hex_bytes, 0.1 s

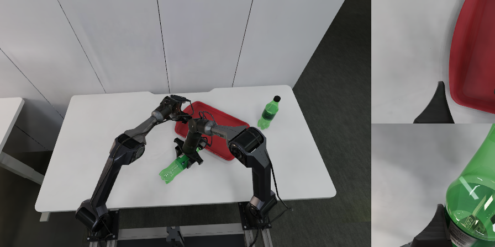R -24 900 379, -28 91 -31, 70 -3 -71, 60. L -57 906 619, 9 95 31, 96 1 -29, 66. Camera 987, -2 84 55, 100 2 0

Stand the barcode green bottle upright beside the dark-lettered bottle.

7FF7F6808800800800CB8800800800800800800571
